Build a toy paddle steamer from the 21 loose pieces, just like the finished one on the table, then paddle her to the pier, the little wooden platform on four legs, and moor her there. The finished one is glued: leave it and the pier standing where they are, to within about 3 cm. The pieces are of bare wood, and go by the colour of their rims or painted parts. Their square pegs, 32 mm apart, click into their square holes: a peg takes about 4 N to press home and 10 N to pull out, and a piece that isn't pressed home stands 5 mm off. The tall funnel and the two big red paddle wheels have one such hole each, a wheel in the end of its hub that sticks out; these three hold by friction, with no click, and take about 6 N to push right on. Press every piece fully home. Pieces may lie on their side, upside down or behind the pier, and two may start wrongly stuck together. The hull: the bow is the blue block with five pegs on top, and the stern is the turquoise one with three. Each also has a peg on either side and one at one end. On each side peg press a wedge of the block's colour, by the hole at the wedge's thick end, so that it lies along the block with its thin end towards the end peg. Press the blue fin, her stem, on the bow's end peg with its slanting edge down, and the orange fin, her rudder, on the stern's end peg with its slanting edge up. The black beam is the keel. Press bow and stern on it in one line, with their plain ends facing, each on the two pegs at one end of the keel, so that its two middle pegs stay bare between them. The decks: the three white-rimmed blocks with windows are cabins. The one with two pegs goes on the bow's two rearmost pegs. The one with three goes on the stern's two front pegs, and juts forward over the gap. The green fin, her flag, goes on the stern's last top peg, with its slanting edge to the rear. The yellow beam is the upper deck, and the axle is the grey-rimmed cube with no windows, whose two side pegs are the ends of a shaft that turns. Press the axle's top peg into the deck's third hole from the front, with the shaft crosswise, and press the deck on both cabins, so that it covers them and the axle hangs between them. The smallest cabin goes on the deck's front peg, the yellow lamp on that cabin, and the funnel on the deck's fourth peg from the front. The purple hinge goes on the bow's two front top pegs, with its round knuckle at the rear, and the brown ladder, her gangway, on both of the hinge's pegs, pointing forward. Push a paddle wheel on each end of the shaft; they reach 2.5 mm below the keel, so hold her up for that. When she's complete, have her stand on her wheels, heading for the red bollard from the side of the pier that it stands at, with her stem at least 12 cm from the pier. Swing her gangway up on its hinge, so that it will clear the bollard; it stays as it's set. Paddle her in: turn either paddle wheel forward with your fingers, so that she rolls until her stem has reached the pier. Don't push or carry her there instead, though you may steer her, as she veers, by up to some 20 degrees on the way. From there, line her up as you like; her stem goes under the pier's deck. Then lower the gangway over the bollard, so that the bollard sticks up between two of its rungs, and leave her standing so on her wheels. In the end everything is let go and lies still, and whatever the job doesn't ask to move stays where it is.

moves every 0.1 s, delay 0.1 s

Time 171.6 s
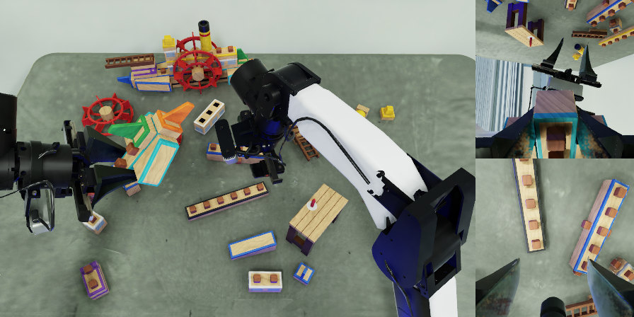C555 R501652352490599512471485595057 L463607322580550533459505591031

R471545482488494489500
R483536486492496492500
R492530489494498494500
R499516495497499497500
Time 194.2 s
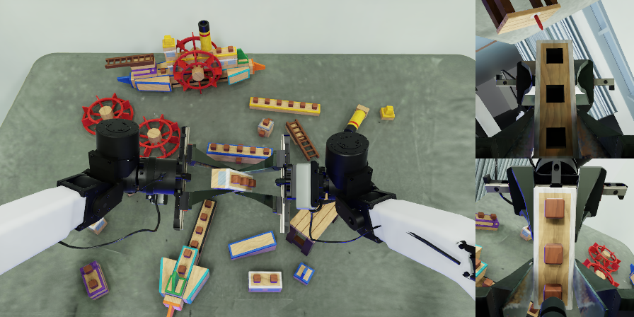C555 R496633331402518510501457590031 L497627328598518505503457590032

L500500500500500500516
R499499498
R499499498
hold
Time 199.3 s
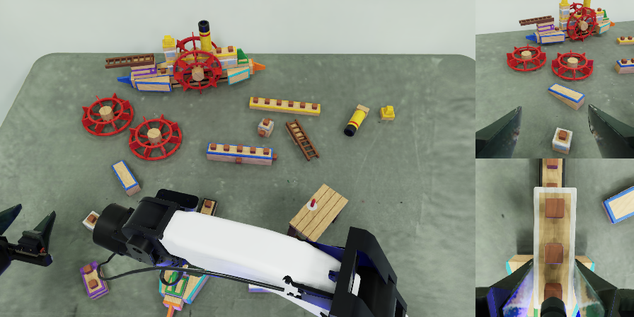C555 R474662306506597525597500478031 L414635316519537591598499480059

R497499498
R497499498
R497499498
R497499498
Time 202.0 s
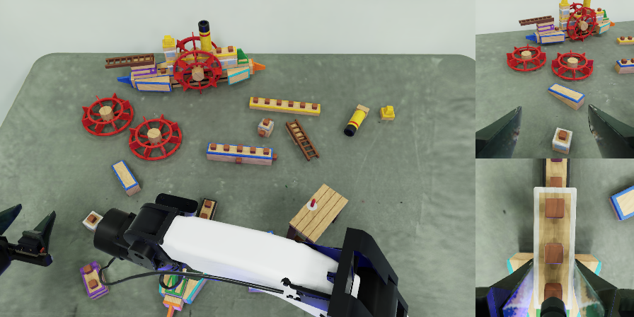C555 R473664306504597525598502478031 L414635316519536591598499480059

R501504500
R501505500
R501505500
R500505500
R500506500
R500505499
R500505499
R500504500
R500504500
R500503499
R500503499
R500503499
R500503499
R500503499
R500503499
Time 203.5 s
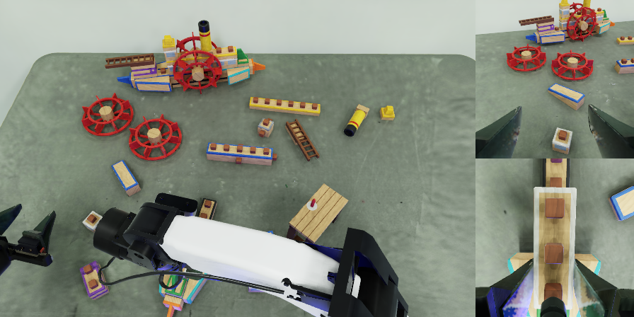C555 R473664306504597525598502478031 L414635316519536591598499480059

R500503499
R500503499
R500503499
R500502499
R500501500
R501506497499501498490
R503511495499501497490
R504514495495500495490
R504515496491500495490
R505514494493500498490
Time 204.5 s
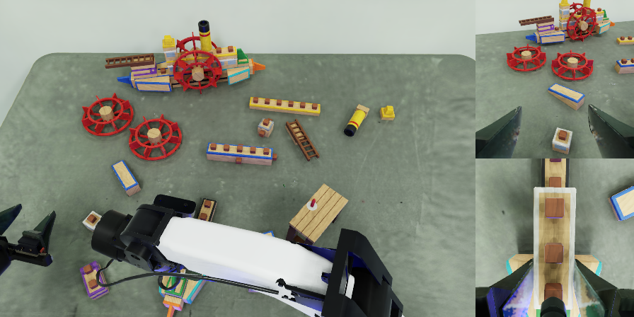C555 R473665306507597524598499478031 L414635316519536591598499480059

R506514493496500502490
R505514493497500500490
R503515494496500497490
R500506498498500498490
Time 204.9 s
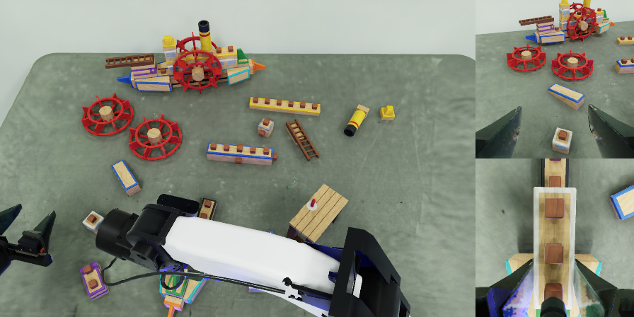C555 R473665306504597525598502478031 L414635316519536591598499480059

R498498501500500500490
R499499501
hold
hold
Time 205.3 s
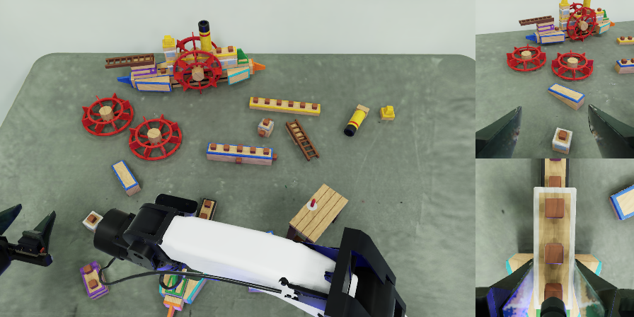C555 R473665306505597524598501478031 L414635316519536591598499480059

hold
R500501500500500500521
R500501500500501500521
R500500500500501500518
R500493501
R500493501
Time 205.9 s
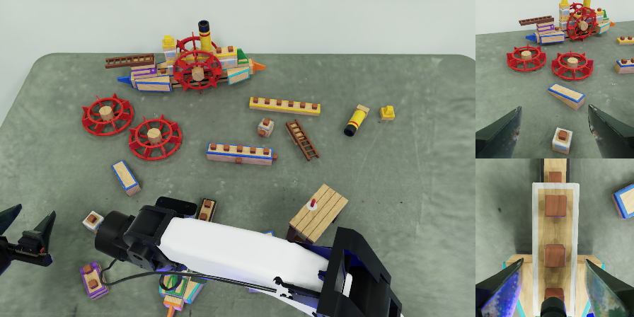C555 R473667305505597523598500478051 L414635316519536591598499480059

R501494501
R501496501
R499483500501500501500 L482498498501492500500
R498470499 L464497495501484500500
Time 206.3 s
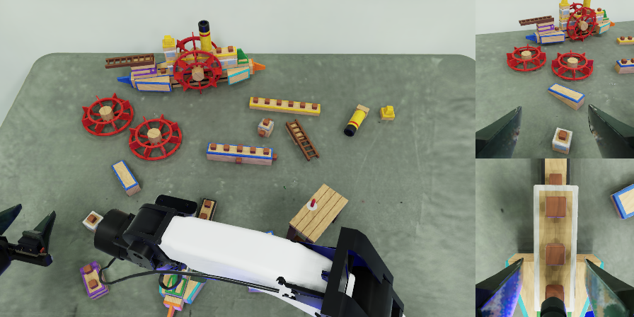C555 R473665305505597524597501478051 L413634316518536591598499481059

R491461499504495502500 L451496490502478500500
R486460498506491503500 L449496486503476500500
R470475498511482503507 L455497484503479499500
R458489501515476504507 L462496484502482499500
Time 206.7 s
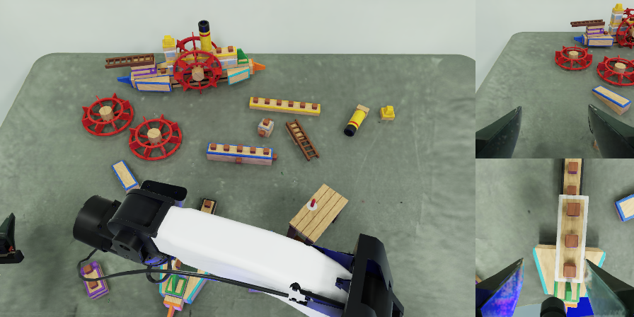C555 R466649305496595531599508487053 L393633311488533593599501513059

R445507498519472503500 L480497490501490499500
R437515497521470503500 L493499497500496499500
R437520492523470501500
R439520489524472501500
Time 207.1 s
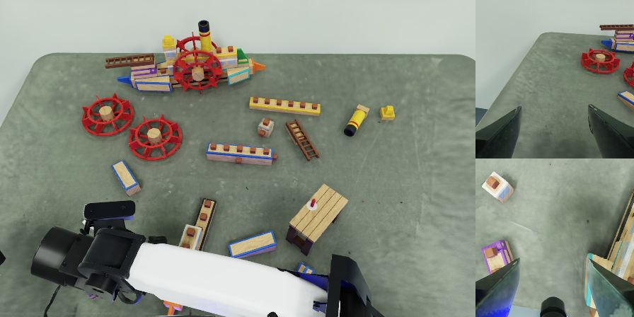C555 R446654303479585548596510526057 L389633309481533592598500521059

R450524489521478500500 L498499500
R459528490517482500500 L498499500
R473529495511489499500
R482528499508493500500
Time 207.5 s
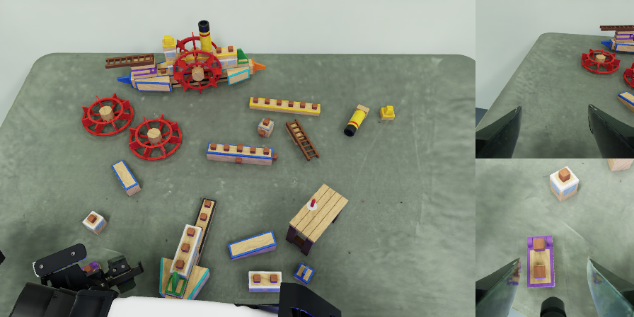C555 R432663298467575557588502548057 L389633309480533592598500521059

R490516501504497501500
R494507501502498501500
R496501501
R497501501
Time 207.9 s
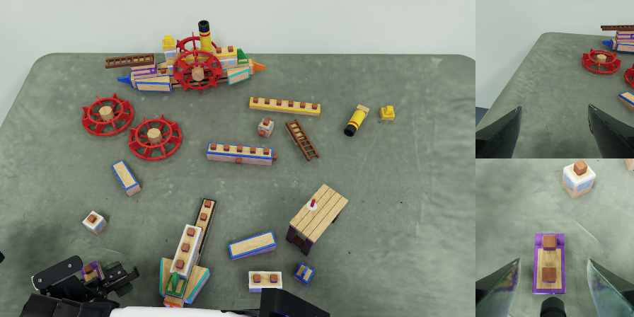C555 R430668298465573559586500551057 L388633309480533592598500522059

R497501501
R497501501
R498501501
R499502500
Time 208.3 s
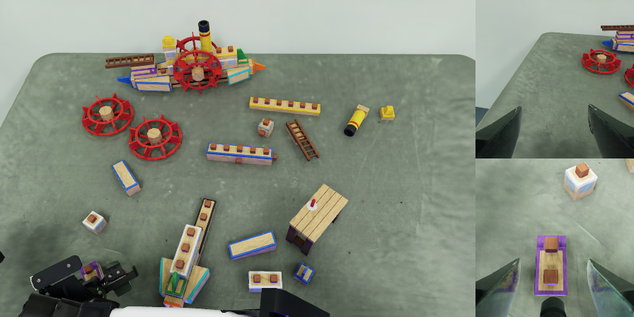C555 R429668298464572559586500552057 L388633309480533592598500522059

R499502500
hold
hold
hold
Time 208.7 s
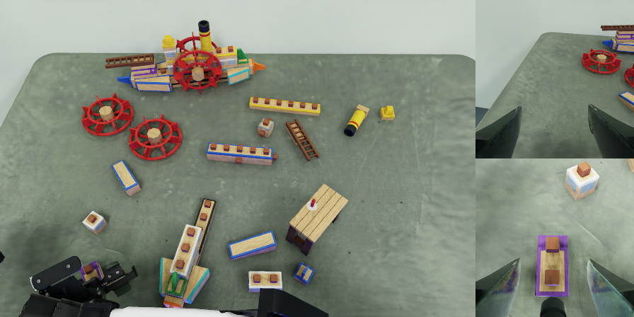C555 R429669298464572559585500552057 L388633309480533592598500522059

hold
R499507502
R497515504501500500500
R497521505
R497522506
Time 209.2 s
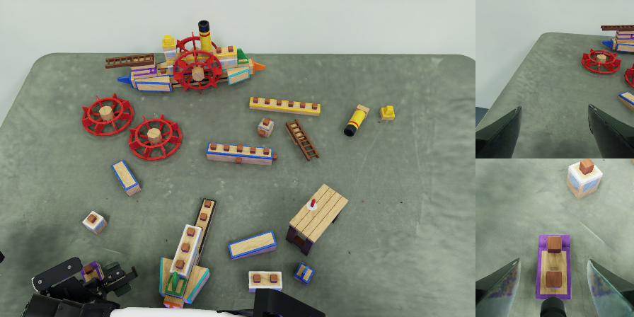C555 R428672299464572559585500552057 L388633309480533592598500522059

R497516505
R497512503
R498506501500500500460
R499503500500500500460
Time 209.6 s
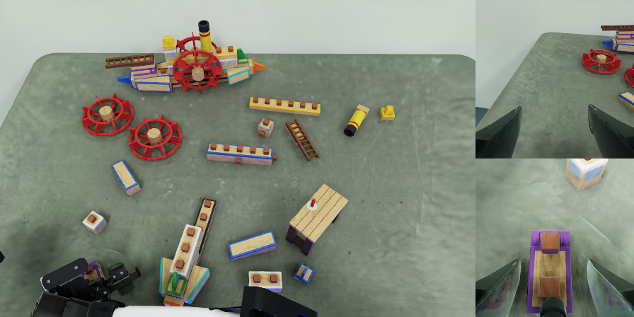C555 R428678301465572560586499552044 L388633309480533592598500522059

R500501499500500500460
R500500499500500500470
R500500499500500500470
R500500499500500500470
